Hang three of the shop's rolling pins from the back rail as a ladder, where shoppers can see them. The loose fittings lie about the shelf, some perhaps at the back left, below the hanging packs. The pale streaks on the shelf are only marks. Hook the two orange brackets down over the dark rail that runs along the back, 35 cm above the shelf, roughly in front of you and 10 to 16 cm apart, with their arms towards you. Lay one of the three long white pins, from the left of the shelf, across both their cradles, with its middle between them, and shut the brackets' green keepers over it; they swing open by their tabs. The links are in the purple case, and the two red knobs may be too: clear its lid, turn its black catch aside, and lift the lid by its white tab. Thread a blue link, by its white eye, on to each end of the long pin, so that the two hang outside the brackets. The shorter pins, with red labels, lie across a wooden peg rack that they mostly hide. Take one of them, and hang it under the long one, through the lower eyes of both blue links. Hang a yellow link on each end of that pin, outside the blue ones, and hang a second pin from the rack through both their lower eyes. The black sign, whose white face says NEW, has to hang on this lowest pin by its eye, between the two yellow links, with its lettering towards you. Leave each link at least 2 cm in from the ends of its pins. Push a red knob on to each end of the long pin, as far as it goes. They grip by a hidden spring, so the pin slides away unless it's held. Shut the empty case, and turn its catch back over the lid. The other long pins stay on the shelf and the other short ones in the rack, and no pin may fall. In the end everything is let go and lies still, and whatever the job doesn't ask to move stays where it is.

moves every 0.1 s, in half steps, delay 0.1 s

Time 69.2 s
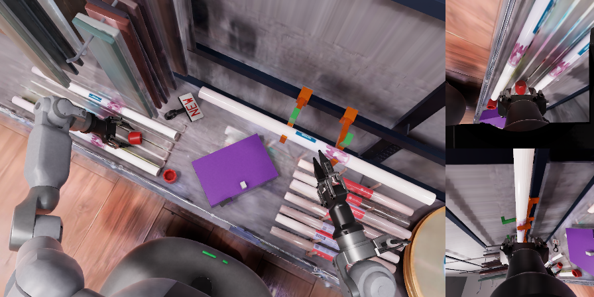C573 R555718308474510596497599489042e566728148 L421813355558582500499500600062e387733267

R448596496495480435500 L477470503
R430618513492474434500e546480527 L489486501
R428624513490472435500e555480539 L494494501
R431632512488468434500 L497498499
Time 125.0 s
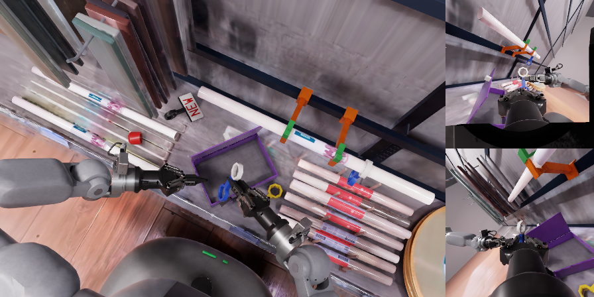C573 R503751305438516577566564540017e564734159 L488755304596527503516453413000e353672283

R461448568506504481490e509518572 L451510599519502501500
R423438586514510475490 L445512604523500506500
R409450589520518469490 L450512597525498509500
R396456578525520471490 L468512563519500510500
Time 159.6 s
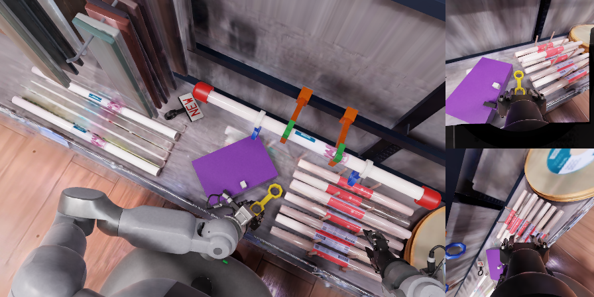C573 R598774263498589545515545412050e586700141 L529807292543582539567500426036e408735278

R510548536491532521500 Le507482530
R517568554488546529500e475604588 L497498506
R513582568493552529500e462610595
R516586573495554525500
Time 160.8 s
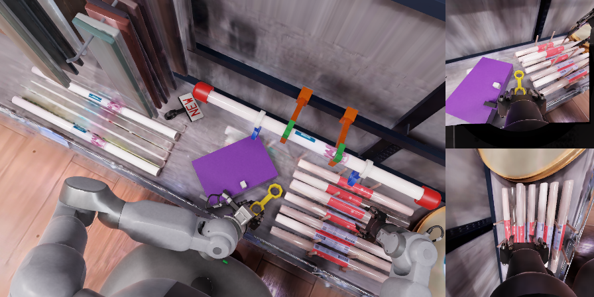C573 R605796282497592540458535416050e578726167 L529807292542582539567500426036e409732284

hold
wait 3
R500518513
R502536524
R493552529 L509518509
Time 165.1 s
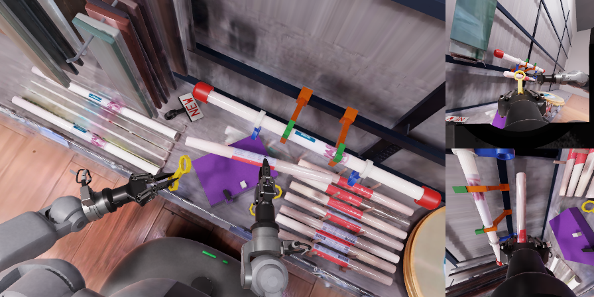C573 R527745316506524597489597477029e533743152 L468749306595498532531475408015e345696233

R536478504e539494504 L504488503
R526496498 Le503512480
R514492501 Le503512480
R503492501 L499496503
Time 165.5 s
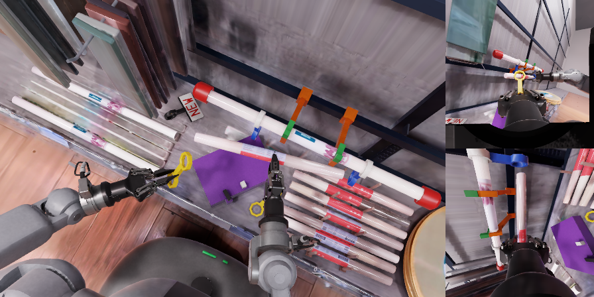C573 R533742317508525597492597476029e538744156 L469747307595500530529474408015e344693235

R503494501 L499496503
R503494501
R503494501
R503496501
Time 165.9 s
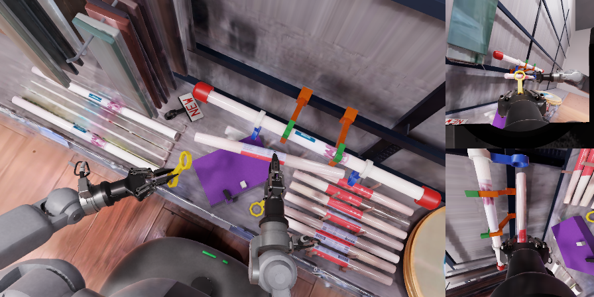C573 R533741317508524597493597476029e538744156 L469746307595500530529475408015e344693234

hold
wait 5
R505500497
R513498495
R520500494
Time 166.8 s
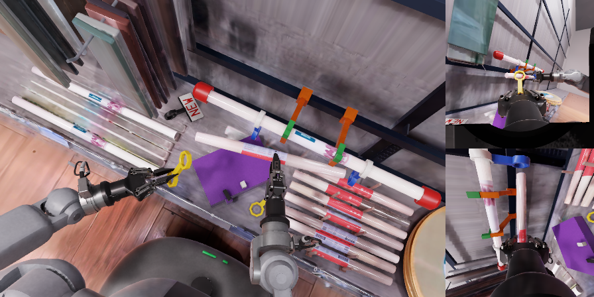C573 R534740317507524597493597477029e539743156 L469746307595500530529475408015e344694234

R520502494499504498490
R520502494
R515502494
R512504496
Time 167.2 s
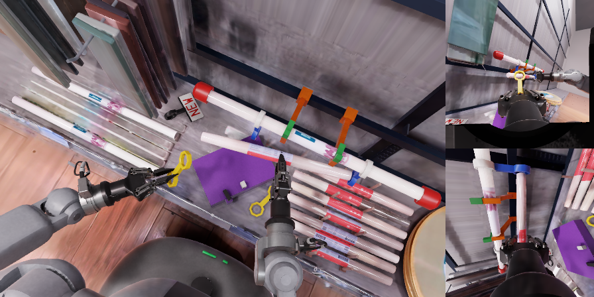C573 R537740316509524597493597477029e540743155 L469746307595500530529475408015e344694234

R509502495
R509502495
R512502496
R512504496
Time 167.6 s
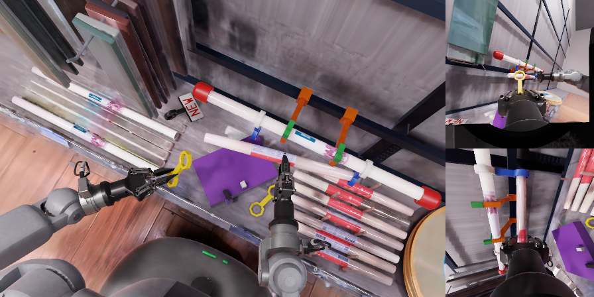C573 R539740315509524597493597477029e541742154 L469746307595500530529475408015e344694234

R513504495
R511504494
R505504497
hold
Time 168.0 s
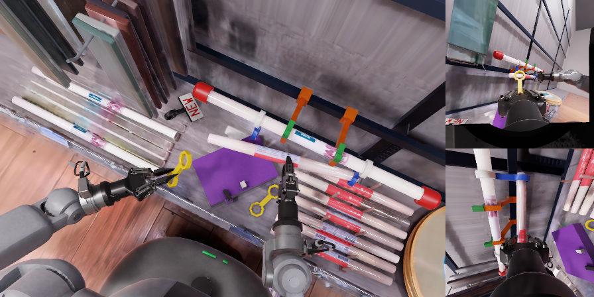C573 R542740315509524597493597477029e542742153 L469746307595500530529475408015e344694234

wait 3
R509504495
R520504494501498502490
R544502488
R560504484
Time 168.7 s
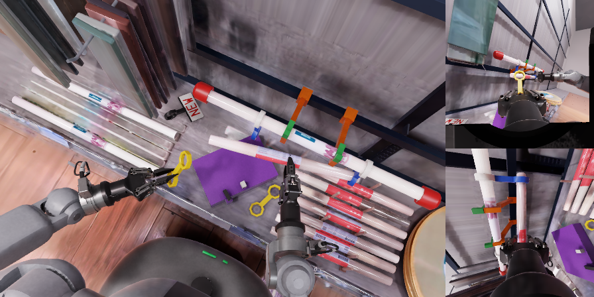C573 R543740314507523597492597477029e543741151 L469746307595500530529475408015e344694234

R567504480
R567504480
R567504480e512486480
R567504480e509488484
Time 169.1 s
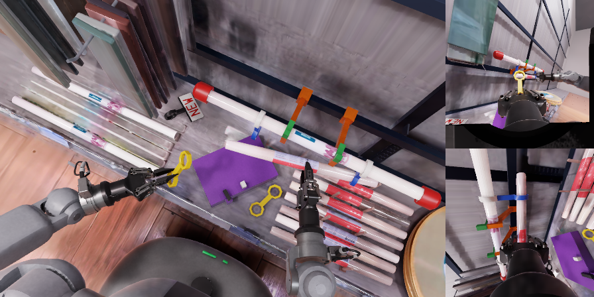C573 R556740310507523597492597477029e548737147 L469746307595500530529475408015e344694234

R563504482
R558506485
R545506487
R537506489497504499490
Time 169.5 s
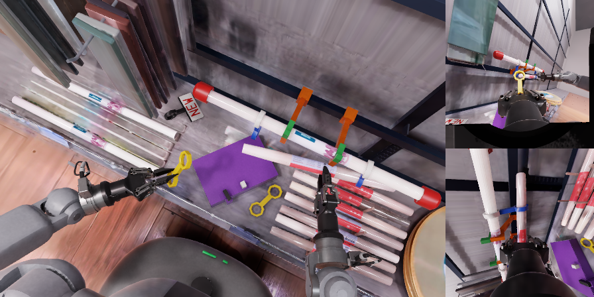C573 R565740307508523597492597478029e550735145 L469746307595500530529475408015e344694234

R530506493498506501490
R524506494
R520504496500504500490
R519504497
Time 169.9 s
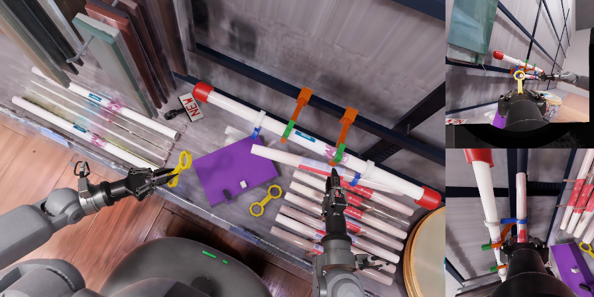C573 R570740306510523597491597478029e550734144 L469746307595500530529475408015e344694234

R514504497497504499490
R513504500497514499490
R509504504500522500490
R498504508501520502490
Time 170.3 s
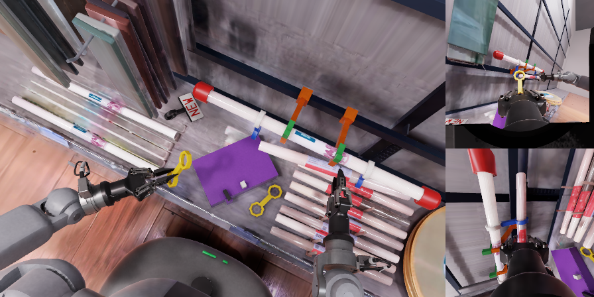C573 R575740306520523595491597478029e548736145 L469746307595500530529475408015e344694234

R498504508499518503490
R497504506499510503490
R493504504
R497504499
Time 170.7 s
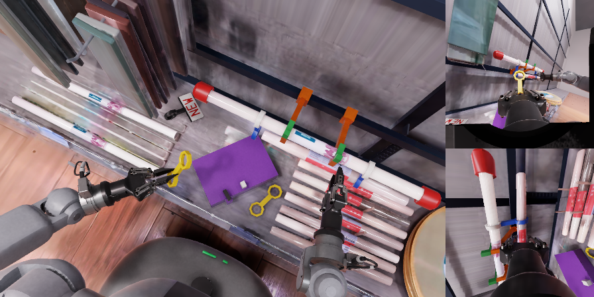C573 R574740307527523593488597479029e544739147 L469746307595500530529475408015e344694234

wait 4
R496502505
R491502509
R487502509
R487500509
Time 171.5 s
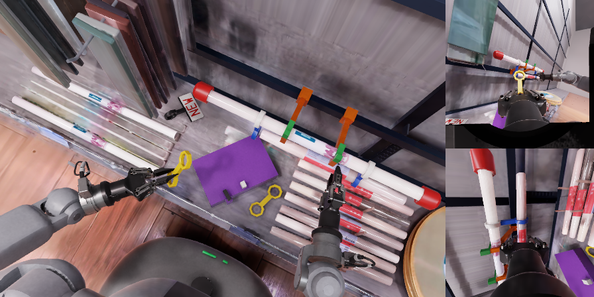C573 R573740308527523593488597479029e543739149 L469746307595500530529475408015e344694234

R486500508
R486500508
R486500508
R491502505
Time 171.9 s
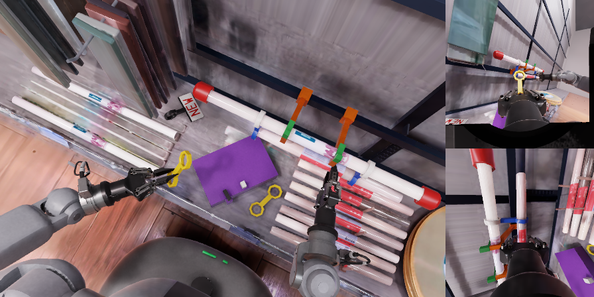C573 R571740309528523593488597479029e542740150 L469746307595500530529475408015e344694234

R491502505
R489502506
R488502507
R493502504
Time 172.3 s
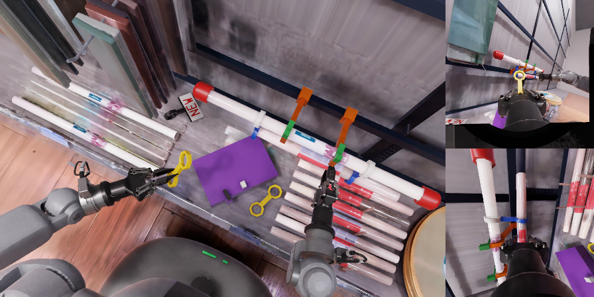C573 R569740310528523593488597479029e542741151 L469746307595500530529475408015e344694234

R496504502
R497504499
R497504499
R498502501
R498502501
R498504501
R498504501
R498502501
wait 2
R488502507 L522508495496502497490
R477502512 L544514490494506494490
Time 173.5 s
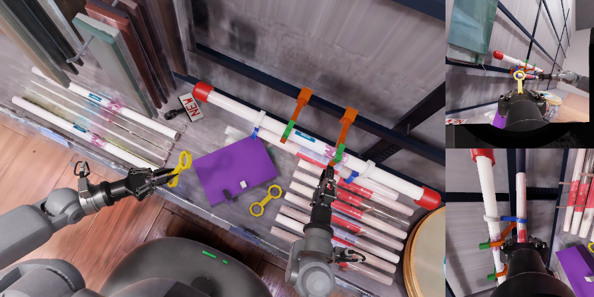C573 R568740311528523593488597479029e541741152 L469747307596500530528474408016e345696234

R466504516499498503490 L582530484492512489490
R463504520 L610542480490516485490e570620508
R458504520 L624548477486516482490e590632504
R463502520 L628548477485516481490
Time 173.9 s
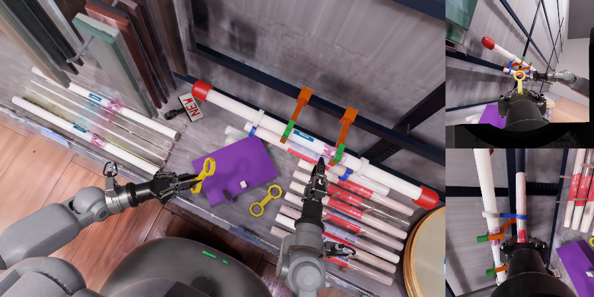C573 R562740314527524593488597479029e540743155 L488752303598493521517466407016e355713237

R468502517 L630552476486518482490
R472504515 L629554479486518482490
R486504508501500502523 L617552481487516484490e622582517
R496502502501500502523 L606550482489514488490e618566512
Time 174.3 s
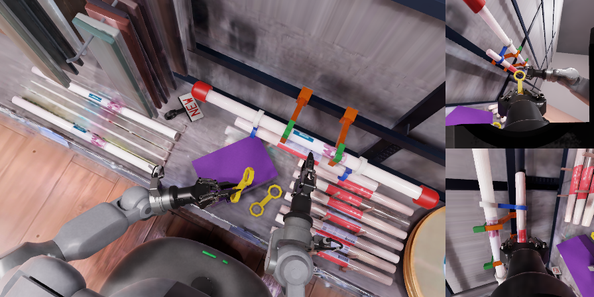C573 R556741317526524594487597479031e537745158 L515761298598480509499456410016e377734241

R504500500500500500518e520496499 L576540489491508491490
R504496500502500499505e522494499 L551528493493506495490
R500490482 L521520498
R492490464 L507508501
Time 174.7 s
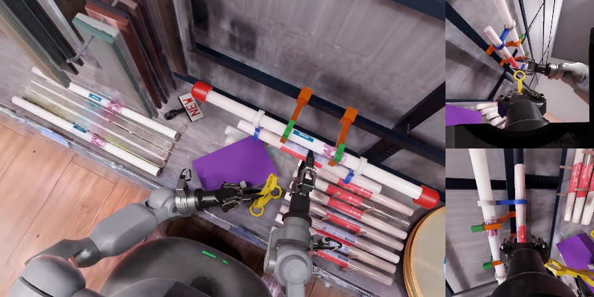C573 R555741316526524594486597479051e538743155 L529767296596474504491452413016e394743243

R486478435
R482470415503500496500
R475492427507484476488
R473516449513470457488
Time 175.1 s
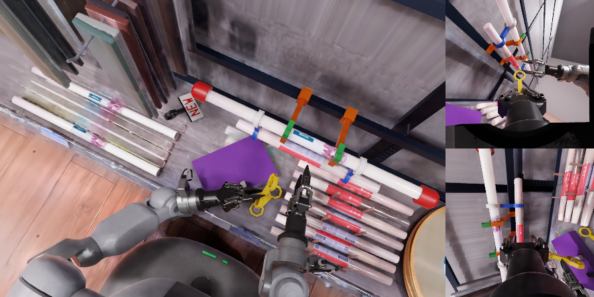C573 R551738304524521595491598481049e539738144 L529767296597474504491452413016e395743243

R478552462512462446492e564436437
R478566471512460442500e568448466
R483570473514460441500
R479570473514458441500
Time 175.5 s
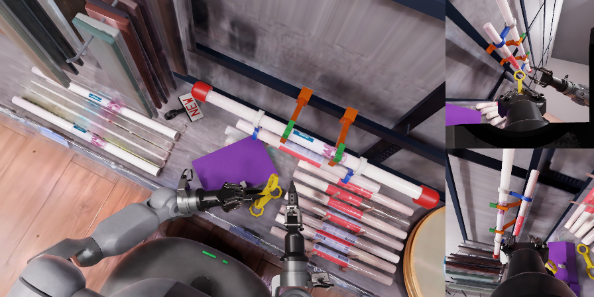C573 R543747296498502600537593499040e552726133 L529768296597474504491452413016e395743243

R479568473514458441500
R480566475514458441500
R482560475512462446500
R486552478512466450500e537494528
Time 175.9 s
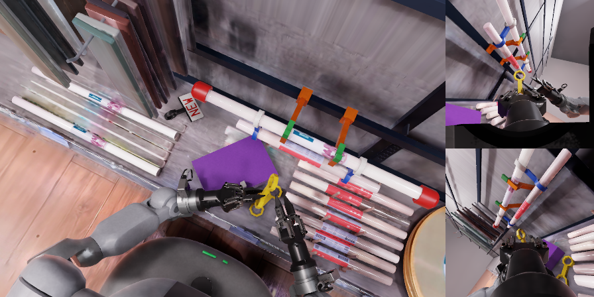C573 R537759291467498594569568525040e563722137 L529768296597474504491451413016e395743243

R490536485510474463500e523498522
R500524491507484476500
R500508496505492488500
R504502498
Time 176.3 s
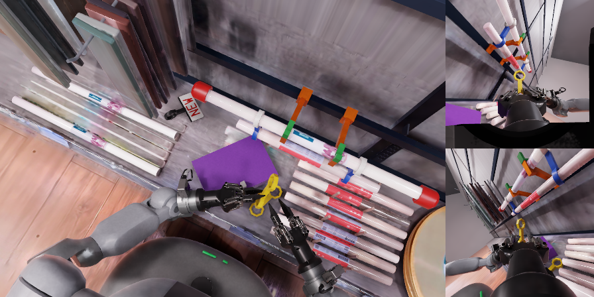C573 R535765289455501589576553538040e567722140 L529768296597474504491451413016e395743243

R502496499
R502494499
R502494499
R502494499
R502494499
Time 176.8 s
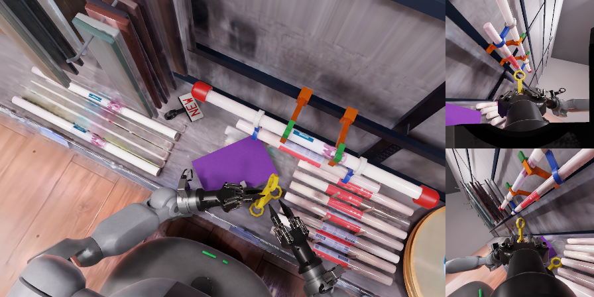C573 R535765289455501589576552538040e567722141 L529768296597474504491451413016e395743243

R502496499
hold
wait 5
R494496514
R486492530500498500500
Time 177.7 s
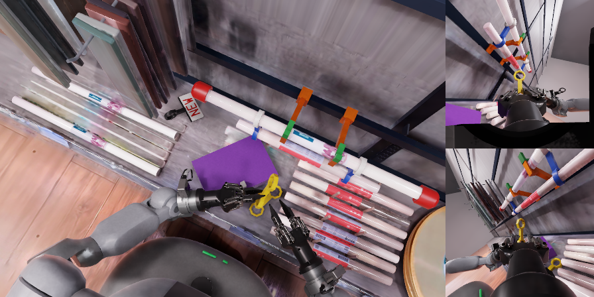C573 R535765289454501589576552539040e568722141 L529768296597474504491451413016e395743243

R478494544
R474500550
R479504541
R484504529
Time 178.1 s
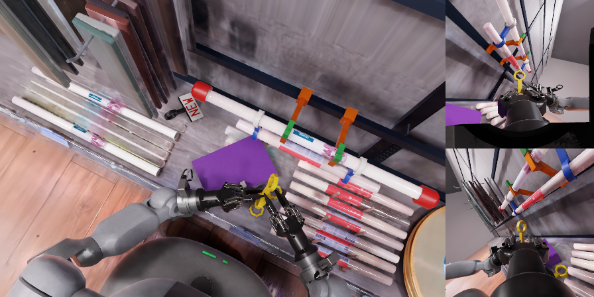C573 R531763297453501588576551540040e567726146 L529768296597474504491451413016e395743243

R491506514498500501460
R497506504498500501460
R501506502499502498472
R498504501499500498482
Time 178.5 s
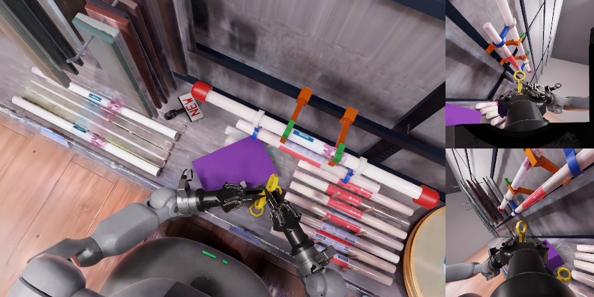C573 R530763300453501589576552539018e566728149 L529768295597474504490452413016e395743243

R500504500500500500482
R499504498500500500482
hold
hold
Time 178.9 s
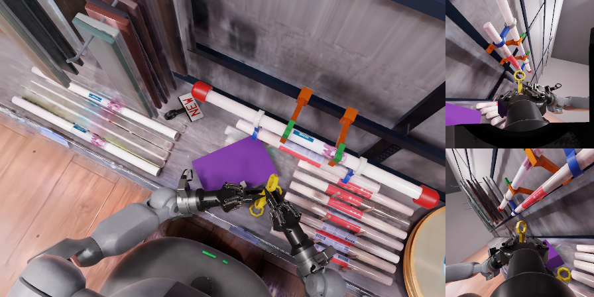C573 R530763300454501589576551539018e566729149 L529768295597474504491451413016e395743243

L500500500500500500521
L500500500500500500521
L500500500502500499518
L500500500502500499505
hold
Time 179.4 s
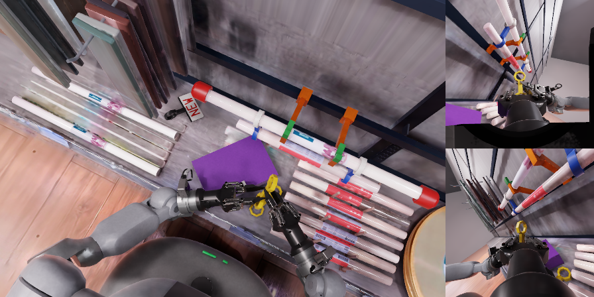C573 R529764300453501588576551539018e566729149 L529768296597474504491452413035e395743243

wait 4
L479506500
L458510498
R513498486 L436522500498498505500
R527496470502502499490 L428526497497498506500
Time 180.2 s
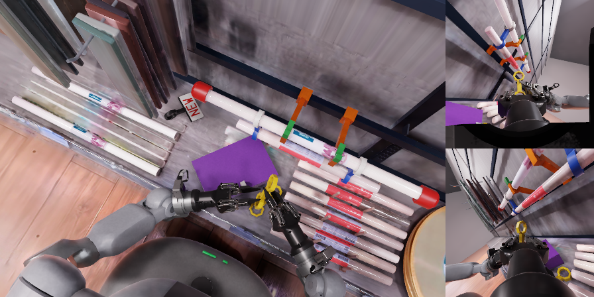C573 R530764300453501589576551539018e566728148 L524769295597474504490452413036e392742243

R569484459506510494490 L456520494496500509500
R601470455513514491490e500468453 L486514494496500514500
R624466452518516486490e499470455 L502510492495500521500
R636470453517518482490 L505516488492500527500
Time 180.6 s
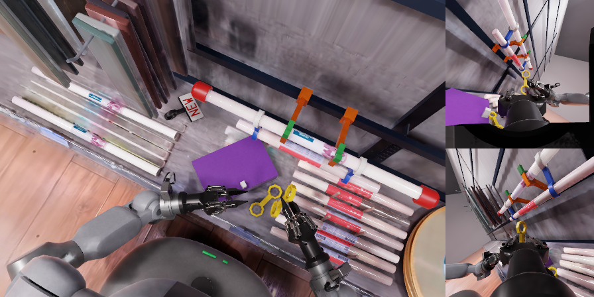C573 R544759291460496591581546538018e567723141 L517774294598483505496448415036e384739241

R639476451517516477490 L513526486493500547500
R640478453517514473490 L518536486495502564500e453468505
R645484461514514467490 L521530489503502569500e474482514
R647484469512512464490e504502507 L523528497506500571500
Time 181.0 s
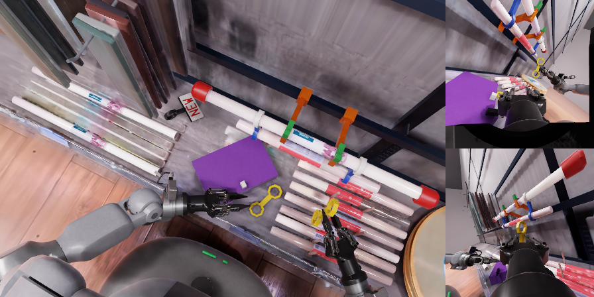C573 R571754282468489594591526533018e569718137 L519785293597525506519446418036e377734242

R631486487510510463490e504512520 L526532498512498573500
R624482502508512464490 L530534500517496570500
R582488509504506473490 L534534496518494559500
R555490509501504481490e506510520 L528544497519494553500e580476680
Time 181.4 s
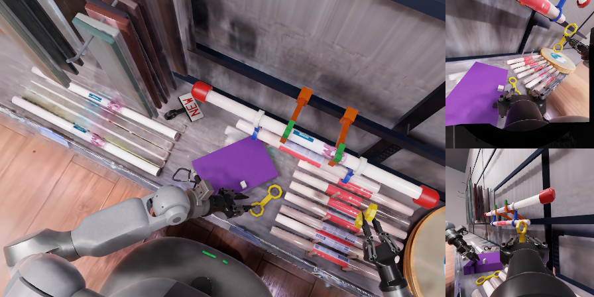C573 R597751280472490596596498528018e571718140 L524795294568572515548473416036e386736256

R537494510499502485490e500514516 L512548496515494542500e575484619
R536490512500502487490 L507538496512494527500e563502550
R547484534497504477490 L509534495511490517500
R560480554494506467490 L511534494511486512500
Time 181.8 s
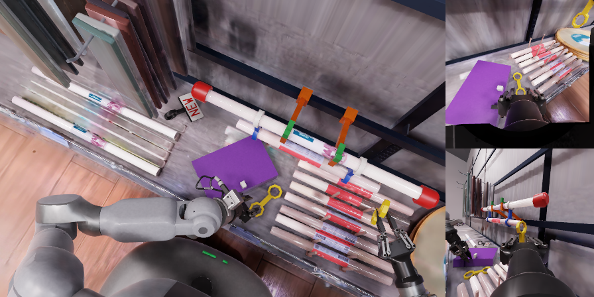C573 R604750283473495596596489527018e572720144 L526802294550583525556491418036e398735273

R524480549498504479490e512506527 L513540491511480508500e546520489
R481492533498500492490e492516511 L512542489513478502500e544514493
R473500517 L505528493507488501500
R492492506 L499514494
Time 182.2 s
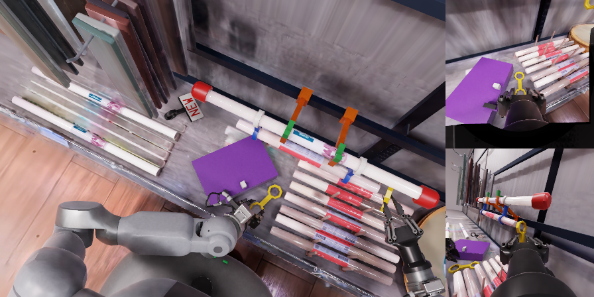C573 R607748291474501597594477525018e575720148 L529809293543582538567500426036e406739270

R503496501 L496504502
hold
hold
R490492503498502501490 L507518512
R480486504 L516536521503500501500
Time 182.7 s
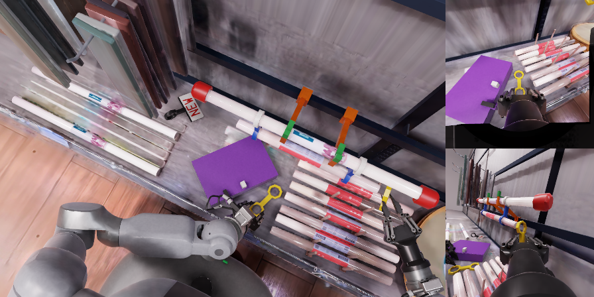C573 R606747292475501597594478524018e574721147 L530811293543582539568500426036e408740270

R472486508 L522546524
R478492510 L525552521e536492529
R485502506 L517540518e529488532
R490508503 L508526514
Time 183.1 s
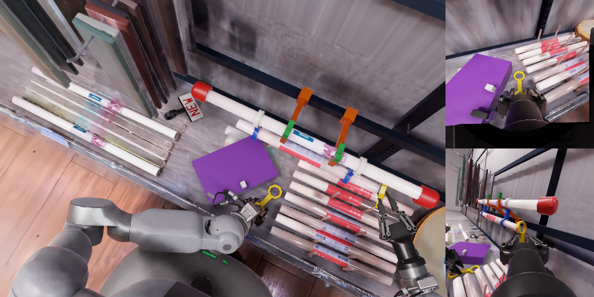C573 R603746293475501597594477524018e573721146 L534818297543581540568500427036e412739272

R492514502502500508490 L504514500500502500464
R493518504506500515490 L503506496500502500464
R485516506511500526490 L502500499500500500477e505490518
R481510510517500532490 L502500499500500500486e505488522
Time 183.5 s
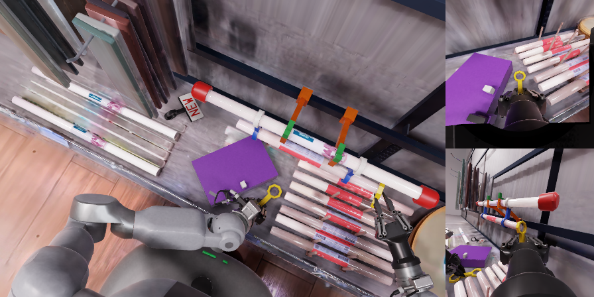C573 R601747293475496597596484524018e571724148 L535821298543581540568501426015e414738275

R475506513516500530490 L498478501501502502486
R474504514512500527490 L497460499500502500486
R466500516508500516490e464532517 L503420494498506488490
R461502521e469524510 L500392491495514478490
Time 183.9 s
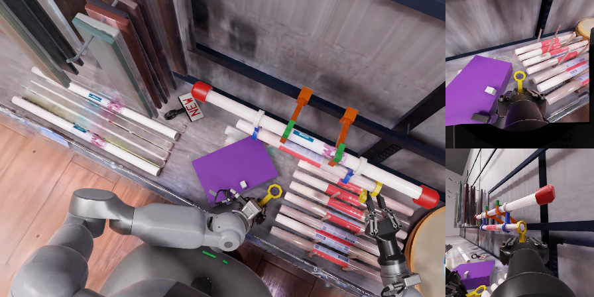C573 R596748296478481596597500523018e565730153 L534815298544581539566500425015e411735278

R461496521 L494374489496528454490
R462496518 L491364487497538436490
R472500511 L471382493503538442490
R487500505 L478392496507534449490
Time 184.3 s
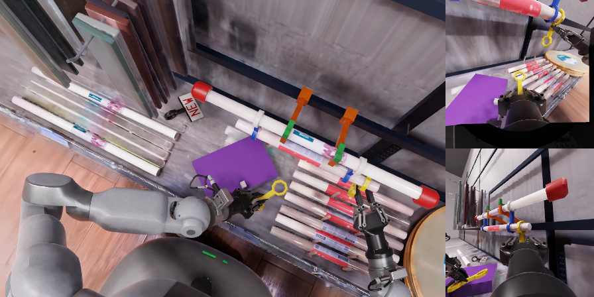C573 R590747299478480596597501522018e561734154 L533790297576560525545479413015e389723285

L483424498505524463490
L485452501504516478490e464478492
L493468499502512483490e478490489
L494472506503508485490
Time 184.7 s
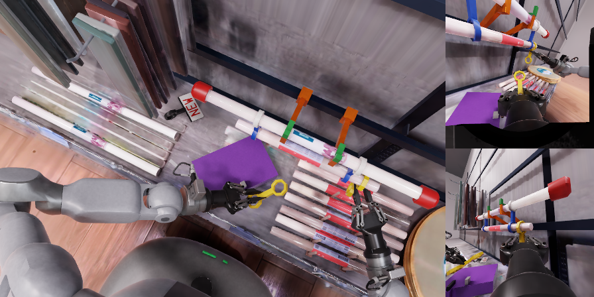C573 R589748300478480595597501523018e561734154 L530775296592538512523474406015e376713285

L492468502505512484490
L490462498505516479490
L491478505502508487490
L496496509
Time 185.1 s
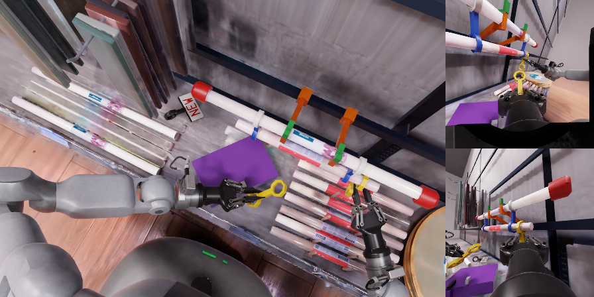C573 R589748300478480595597501523018e561734154 L529769295596526504511475404015e374711285

L501496502
L501496502
L501496502
hold
